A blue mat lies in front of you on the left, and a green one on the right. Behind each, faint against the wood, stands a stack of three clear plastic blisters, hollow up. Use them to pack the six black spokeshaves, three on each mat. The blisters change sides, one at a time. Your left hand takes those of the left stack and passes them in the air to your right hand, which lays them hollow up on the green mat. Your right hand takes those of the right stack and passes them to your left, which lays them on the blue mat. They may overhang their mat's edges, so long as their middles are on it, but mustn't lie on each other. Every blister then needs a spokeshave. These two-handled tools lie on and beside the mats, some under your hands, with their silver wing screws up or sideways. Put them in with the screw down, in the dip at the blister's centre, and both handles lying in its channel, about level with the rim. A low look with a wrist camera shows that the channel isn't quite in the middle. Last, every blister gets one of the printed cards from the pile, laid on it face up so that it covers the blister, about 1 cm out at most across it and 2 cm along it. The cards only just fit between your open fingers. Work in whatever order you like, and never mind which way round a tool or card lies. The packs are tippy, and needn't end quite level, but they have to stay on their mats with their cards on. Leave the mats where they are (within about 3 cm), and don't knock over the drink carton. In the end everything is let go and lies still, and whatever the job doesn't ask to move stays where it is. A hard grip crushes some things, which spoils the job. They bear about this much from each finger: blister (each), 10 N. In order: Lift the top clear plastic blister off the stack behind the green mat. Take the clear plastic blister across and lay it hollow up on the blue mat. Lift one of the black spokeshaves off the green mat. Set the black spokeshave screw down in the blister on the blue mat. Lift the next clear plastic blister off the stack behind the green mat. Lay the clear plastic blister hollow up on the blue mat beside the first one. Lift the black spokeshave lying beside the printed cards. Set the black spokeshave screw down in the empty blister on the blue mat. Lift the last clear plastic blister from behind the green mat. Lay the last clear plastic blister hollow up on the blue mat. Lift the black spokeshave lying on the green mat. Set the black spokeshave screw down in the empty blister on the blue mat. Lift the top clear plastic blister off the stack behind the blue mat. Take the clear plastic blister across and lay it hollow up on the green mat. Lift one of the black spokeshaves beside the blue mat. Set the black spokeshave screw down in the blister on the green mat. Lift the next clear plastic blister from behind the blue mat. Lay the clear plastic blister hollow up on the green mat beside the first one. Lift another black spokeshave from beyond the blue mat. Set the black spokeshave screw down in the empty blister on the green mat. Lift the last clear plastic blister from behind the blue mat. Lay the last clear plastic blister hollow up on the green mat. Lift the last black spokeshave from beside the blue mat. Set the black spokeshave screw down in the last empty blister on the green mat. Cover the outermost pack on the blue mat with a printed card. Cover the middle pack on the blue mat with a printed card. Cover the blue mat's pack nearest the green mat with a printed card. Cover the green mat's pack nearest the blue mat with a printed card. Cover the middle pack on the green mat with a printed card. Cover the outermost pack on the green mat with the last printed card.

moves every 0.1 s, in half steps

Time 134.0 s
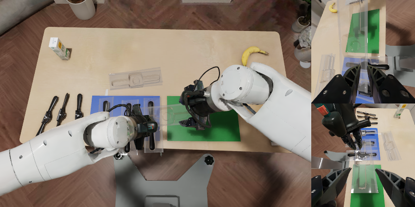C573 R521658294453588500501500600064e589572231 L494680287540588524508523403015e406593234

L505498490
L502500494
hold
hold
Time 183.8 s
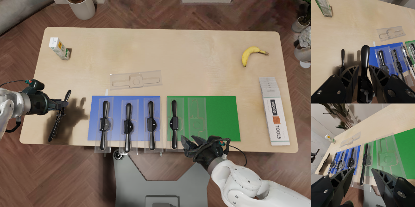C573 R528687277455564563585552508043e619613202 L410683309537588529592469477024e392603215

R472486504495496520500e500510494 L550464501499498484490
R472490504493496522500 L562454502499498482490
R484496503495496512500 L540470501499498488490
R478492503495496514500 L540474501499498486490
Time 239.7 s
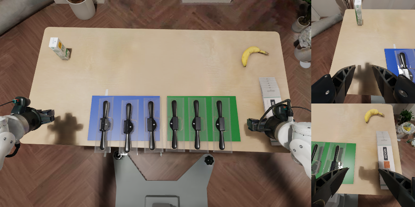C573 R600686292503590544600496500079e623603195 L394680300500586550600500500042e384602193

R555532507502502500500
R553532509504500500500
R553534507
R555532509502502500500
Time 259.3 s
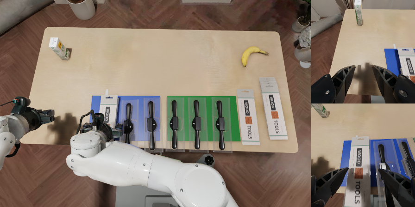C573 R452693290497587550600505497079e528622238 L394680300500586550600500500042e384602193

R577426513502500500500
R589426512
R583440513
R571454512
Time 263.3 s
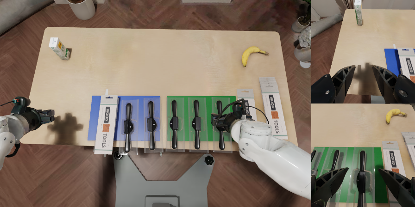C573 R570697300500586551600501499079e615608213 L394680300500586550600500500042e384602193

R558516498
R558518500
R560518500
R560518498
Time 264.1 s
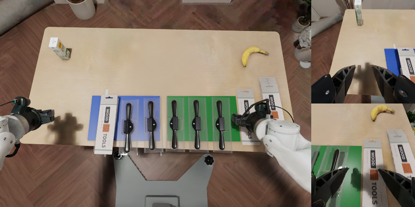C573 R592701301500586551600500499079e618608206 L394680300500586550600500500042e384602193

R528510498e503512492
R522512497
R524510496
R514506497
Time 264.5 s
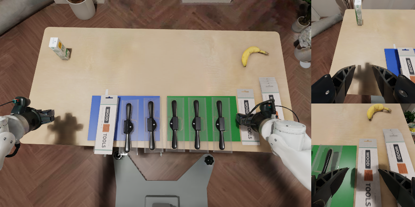C573 R596702301500586551600500499079e619609205 L394680300500586550600500500042e384602193

R512506497
R512508497
R510508497
R508506497
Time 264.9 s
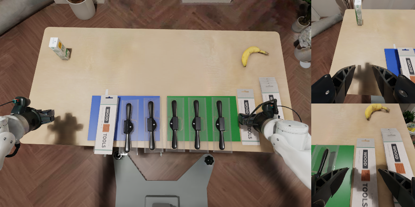C573 R599703302500586550600500499079e619609205 L394680300500586550600500500042e384602193

R508506497
R510506497
R510506497
R506506498
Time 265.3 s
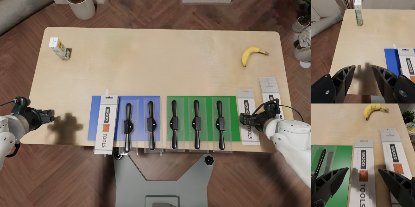C573 R600703302500586551600500499079e619609205 L394680300500586550600500500042e384602193

R502504496
R500504496
R500504496
R498504496
R498504496
R498502498
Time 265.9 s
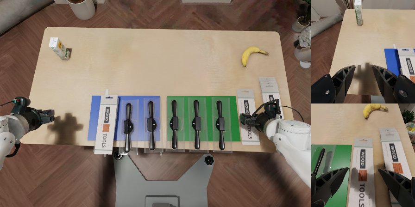C573 R601704302501586550600500499079e619609204 L394680300500586550600500500042e384602193

hold
hold
R498506500500500500483
R498512502500500500483
R498522506500500500490
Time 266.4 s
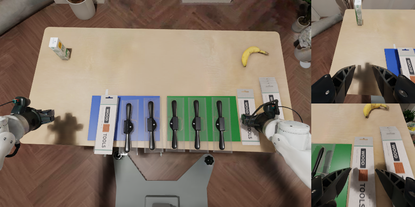C573 R601705301500587550600500499063e619610205 L394680300500586550600500500042e384602193

R499530508
R498522506
R498518504
R498518506
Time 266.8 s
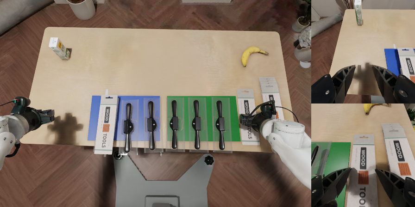C573 R600710302500587550600500499062e617611207 L394680300500586550600500500042e384602193

R498520504
R498514502
R500510502
R502510504
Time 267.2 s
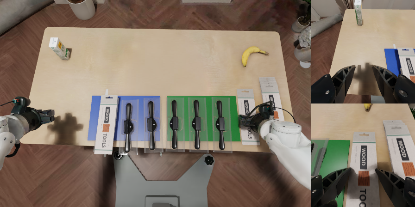C573 R600712303500587550600500499062e617612208 L394680300500586550600500500042e384602193

R506508504
R508506499
R512506497
R514506495
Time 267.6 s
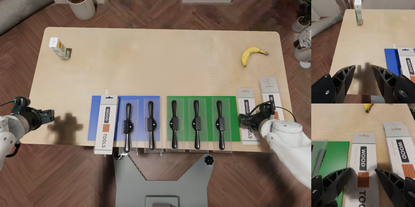C573 R601712304500586551600501499062e616612209 L394680300500586550600500500042e384602193

R512506495
R512506495
R510506495
R510506493
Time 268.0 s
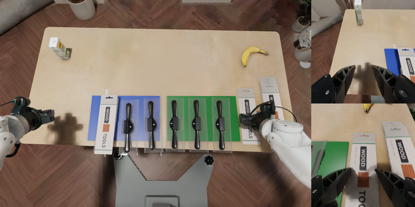C573 R601712304500586551600501499062e616612209 L394680300500586550600500500042e384602193

R508506494
R508506494
R508506494
R506506496
R506506496
R506506494
R504506494
R504506494
R504506494
R504506496
R504506496
R504506494
R504506494
R502506494
R502506494498500498518
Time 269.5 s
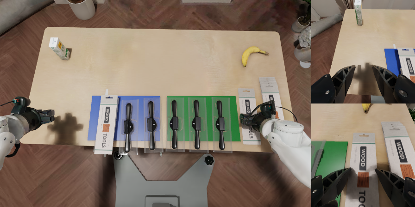C573 R602712304500586551600501499064e616612209 L394680300500586550600500500042e384602193

R504506494498500498518
R504506494498500498512
R504506496
R504506496
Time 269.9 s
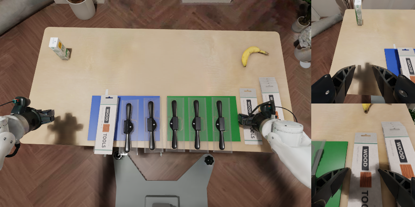C573 R602712304500586551600500499078e616612208 L394680300500586550600500500042e384602193

R504506494
R502506494
R502504494
R502502494
R502498494
R502494496
R500474498
R498454500
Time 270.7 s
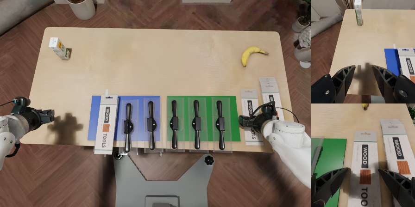C573 R603711301502588548600499499079e617612207 L394680300500586550600500500042e384602193

R495458510
R493474516
R493486512
R493486512
R493486512
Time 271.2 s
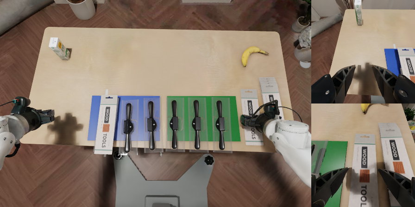C573 R603708301502587549600499499079e618610206 L394680300500586550600500500042e384602193

R493486512
R495492508
R496496504
R496496502
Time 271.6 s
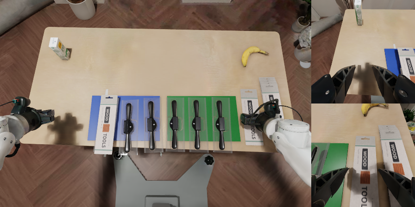C573 R603707302501587550600499499079e618610206 L394680300500586550600500500042e384602193

R496498502
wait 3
R504504500
R506508502
R510514499
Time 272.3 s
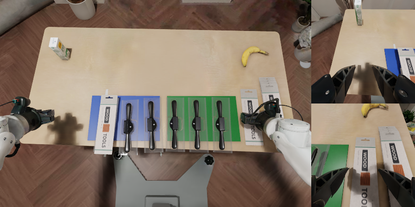C573 R603707303501586550600500499079e618610207 L394680300500586550600500500042e384602193

R510520497
R506518496
R504516496
R504518496
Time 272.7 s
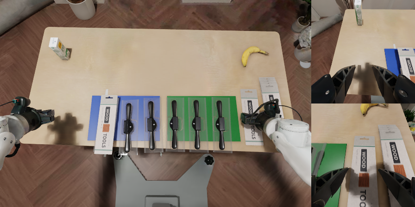C573 R604709304501586551600500499079e617611207 L394680300500586550600500500042e384602193

R504516496
R502514494
R500514496
R500516496
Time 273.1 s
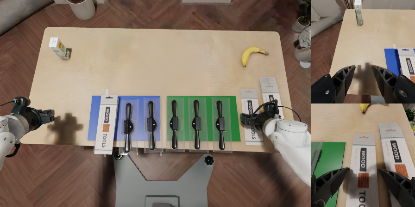C573 R604711304501586550600500499079e617612208 L394680300500586550600500500042e384602193

R500516496
R502512496
R502508494
R502506496
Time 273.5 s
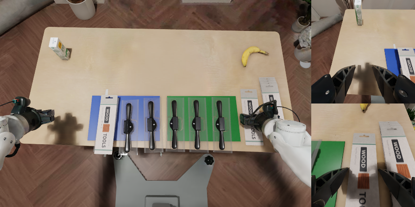C573 R604712304501586550600500499079e617612208 L394680300500586550600500500042e384602193

R502506496
R502506496
R500504496
R500502496
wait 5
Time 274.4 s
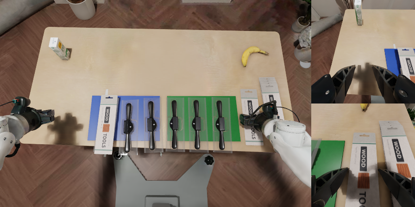C573 R604713303501586550600500499079e617612208 L394680300500586550600500500042e384602193

R500502498500502500488
R502502498500502500488
R502502500500500500493
R504502500498500500494
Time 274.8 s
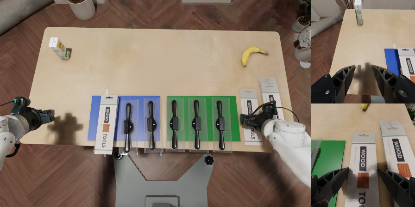C573 R604713303501586550600500499074e617612208 L394680300500586550600500500042e384602193

R504502498498502500494
R502502498500502500494
R502502500500500500504
hold
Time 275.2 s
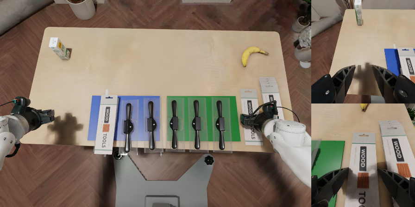C573 R604713303501586550600500498074e617612208 L394680300500586550600500500042e384602193

hold
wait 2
R500498498
R500494498500500498490
R498476498500500500504
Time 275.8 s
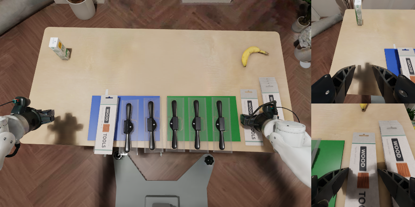C573 R604713302501587549600499498074e617612208 L394680300500586550600500500042e384602193

R496458500
R478434507
R461420511
R432416508
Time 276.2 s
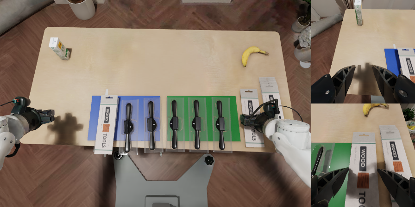C573 R599703300502588548600499498074e619609205 L394680300500586550600500500042e384602193

R418416507
R404422504
R404426504
R410442504e493506516
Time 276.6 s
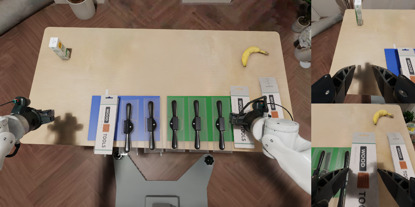C573 R583690299502587549600499497074e619606206 L394680300500586550600500500042e384602193

R416452505e489510519
R444478500
R450488501
R446492501
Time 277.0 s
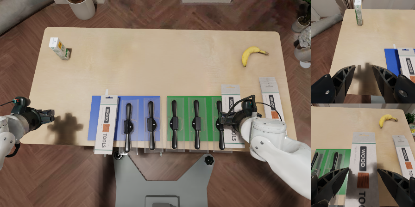C573 R572687298502587549600499497074e617608209 L394680300500586550600500500042e384602193

R432494500
R434494500
R434496500
R434496500
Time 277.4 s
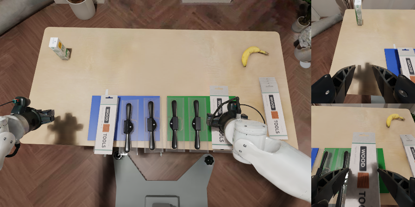C573 R561688297502587549600499498074e613610215 L394680300500586550600500500042e384602193

R434496500
R434496500
R434496498e474522528
R434496498e472524528
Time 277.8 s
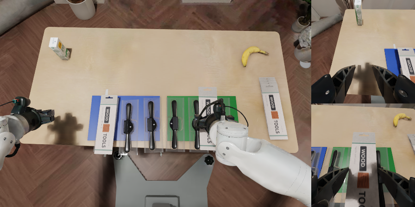C573 R549689296502587549600499498074e608613220 L394680300500586550600500500042e384602193

R434500496
R434498496
R436496498
R436496500
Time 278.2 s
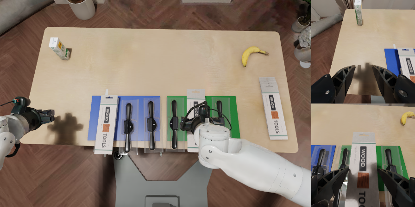C573 R538690295502587549600499498074e602616226 L394680300500586550600500500042e384602193

R436498500
R436498500
R436496500
R436496498
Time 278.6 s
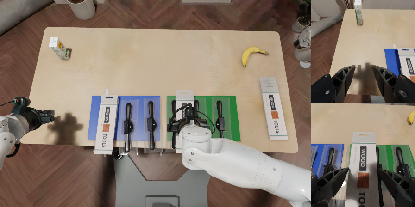C573 R527691293502587549600499498074e595618232 L394680300500586550600500500042e384602193

R436496498
R436498498
R438498500
R438498498
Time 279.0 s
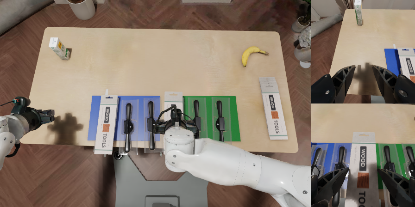C573 R515692292502587549600499498074e586621236 L394680300500586550600500500042e384602193

R436498498
R436498498
R438496496e447492523
R442496498e451486523
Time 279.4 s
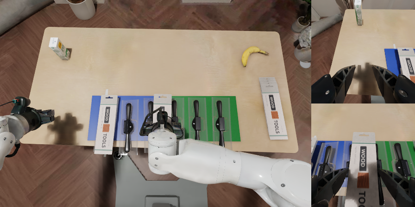C573 R504694290501587549600499498074e577622240 L394680300500586550600500500042e384602193

R460490505
R468490504
R470494504
R470494502e471480514
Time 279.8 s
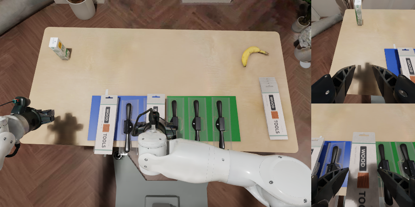C573 R498694290501587549600500498074e572621242 L394680300500586550600500500042e384602193

R482496501e481474511
R485488509
R483490509
R482492505
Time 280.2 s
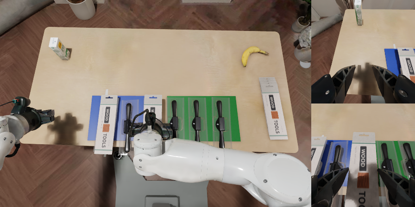C573 R495694290501587549600499499074e568618243 L394680300500586550600500500042e384602193

R484492505e483478509
R484492503e483474509
R485486509
R484490507
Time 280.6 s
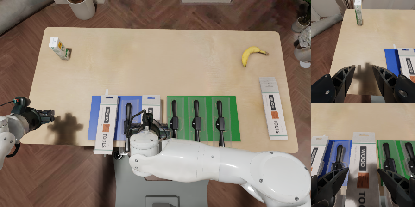C573 R493694290501587549600499499074e566616244 L394680300500586550600500500042e384602193

R490492505
R494492504
R494492504
R494492504
R494492504
R496494504
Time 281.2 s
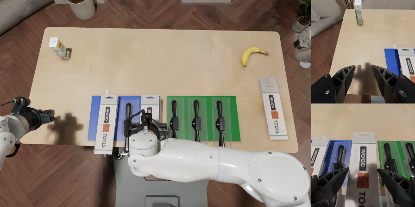C573 R492694290501587550600500498074e565616245 L394680300500586550600500500042e384602193

R498494504
R498496502
hold
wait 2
R494500500
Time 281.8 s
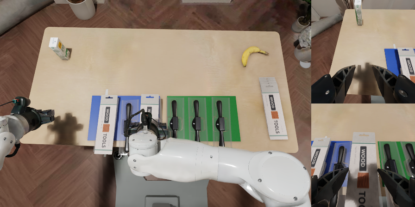C573 R492693290501587550600500498074e565615245 L394680300500586550600500500042e384602193

R490502501
R476504500
R466508498500498500500e464492506
R454512497e452494505
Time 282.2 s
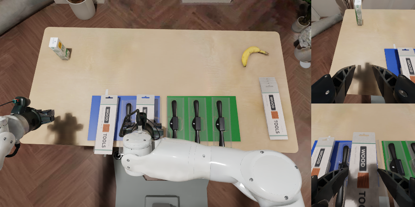C573 R487694290500587550600501499074e560615245 L394680300500586550600500500042e384602193

R452508501502496498500
R448510499502496498500
R448516495
R468512494500496498500
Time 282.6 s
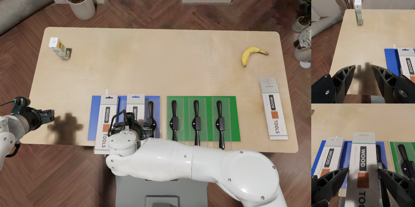C573 R477695291500586551600500501074e550616245 L394680300500586550600500500042e384602193

R474516496
R476520500
R480518495
R488520495500498500500
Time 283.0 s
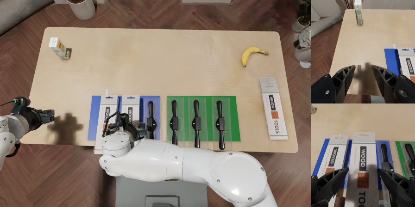C573 R472698291499586551600500502074e546617245 L394680300500586550600500500042e384602193

R494522496e488500499
R496520496e488496499
R500514502
R502514502
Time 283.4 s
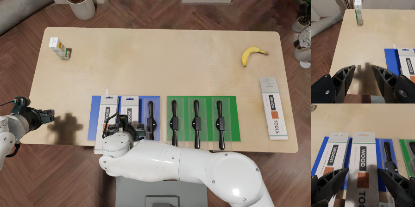C573 R472701291499586551600500502074e544618244 L394680300500586550600500500042e384602193

R502514498
R500514496
R500514498
R502516498
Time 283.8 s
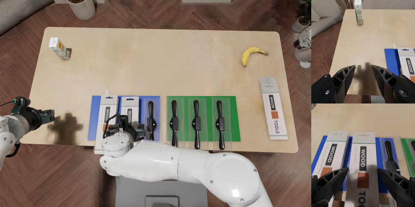C573 R471703291499586551600500502074e543618244 L394680300500586550600500500042e384602193

R502512498
R502506496
R502504498
R502504498
R502504498
R502504498
R502504498
